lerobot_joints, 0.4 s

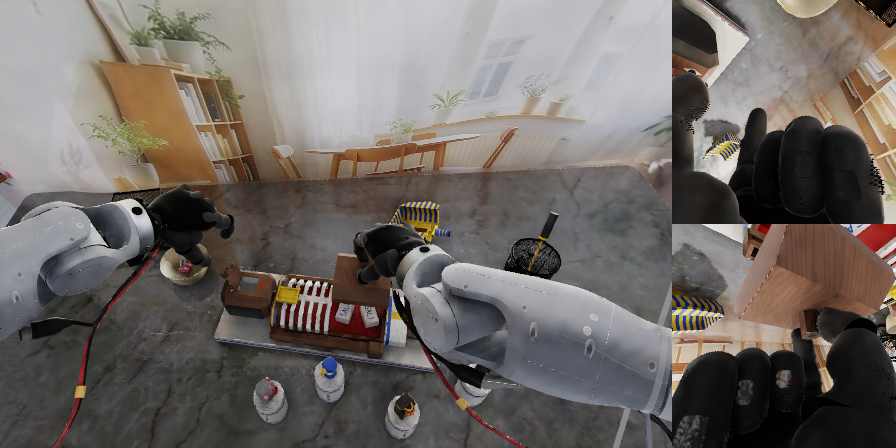R joints -41 -45 8 -101 -18 35 -2, 501 -55 138, 10 63 -77, -99 16 0, 12, tips -7 -139 213, 3 -150 192, -6 -114 116, 1 -118 100, 4 -112 83. L joints 41 -32 -23 -88 45 -12 -5, 534 208 156, -9 -24 -97, 94 -34 0, 43, tips -24 140 199, -14 189 192, -14 134 98, -5 130 90, 3 129 80. Camera 93 -19 711, 66 1 -75, -1 -100 -2
{"right_j1.pos": -40.5, "right_j2.pos": -45.0, "right_j3.pos": 8.0, "right_j4.pos": -100.9, "right_j5.pos": -18.2, "right_j6.pos": 34.9, "right_j7.pos": -2.4, "right_grip.pos": 12, "right_thumb_x.pos": -6.6, "right_thumb_y.pos": -138.9, "right_thumb_z.pos": 212.6, "right_index_x.pos": 3.0, "right_index_y.pos": -149.9, "right_index_z.pos": 191.9, "right_middle_x.pos": -6.1, "right_middle_y.pos": -114.4, "right_middle_z.pos": 115.7, "right_ring_x.pos": 1.1, "right_ring_y.pos": -117.7, "right_ring_z.pos": 99.9, "right_little_x.pos": 4.0, "right_little_y.pos": -112.4, "right_little_z.pos": 83.1, "left_j1.pos": 41.5, "left_j2.pos": -32.3, "left_j3.pos": -23.4, "left_j4.pos": -88.3, "left_j5.pos": 45.2, "left_j6.pos": -11.9, "left_j7.pos": -5.4, "left_grip.pos": 47, "left_thumb_x.pos": -24.4, "left_thumb_y.pos": 140.3, "left_thumb_z.pos": 198.9, "left_index_x.pos": -14.1, "left_index_y.pos": 189.2, "left_index_z.pos": 191.9, "left_middle_x.pos": -13.6, "left_middle_y.pos": 134.2, "left_middle_z.pos": 98.0, "left_ring_x.pos": -4.9, "left_ring_y.pos": 129.6, "left_ring_z.pos": 90.4, "left_little_x.pos": 3.1, "left_little_y.pos": 128.5, "left_little_z.pos": 80.1}

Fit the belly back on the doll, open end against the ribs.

{"right_j1.pos": -43.6, "right_j2.pos": -43.5, "right_j3.pos": 7.3, "right_j4.pos": -104.3, "right_j5.pos": -19.0, "right_j6.pos": 37.5, "right_j7.pos": -5.4, "right_grip.pos": 0, "right_thumb_x.pos": -6.7, "right_thumb_y.pos": -139.5, "right_thumb_z.pos": 212.4, "right_index_x.pos": 3.0, "right_index_y.pos": -150.0, "right_index_z.pos": 191.9, "right_middle_x.pos": -5.9, "right_middle_y.pos": -114.4, "right_middle_z.pos": 116.0, "right_ring_x.pos": 1.0, "right_ring_y.pos": -117.7, "right_ring_z.pos": 99.8, "right_little_x.pos": 3.9, "right_little_y.pos": -112.5, "right_little_z.pos": 82.9, "left_j1.pos": 41.5, "left_j2.pos": -32.3, "left_j3.pos": -23.4, "left_j4.pos": -88.3, "left_j5.pos": 45.2, "left_j6.pos": -11.9, "left_j7.pos": -5.4, "left_grip.pos": 46, "left_thumb_x.pos": -24.5, "left_thumb_y.pos": 140.1, "left_thumb_z.pos": 198.9, "left_index_x.pos": -14.2, "left_index_y.pos": 189.4, "left_index_z.pos": 191.9, "left_middle_x.pos": -13.5, "left_middle_y.pos": 134.2, "left_middle_z.pos": 98.1, "left_ring_x.pos": -4.9, "left_ring_y.pos": 129.6, "left_ring_z.pos": 90.4, "left_little_x.pos": 3.1, "left_little_y.pos": 128.5, "left_little_z.pos": 80.1}
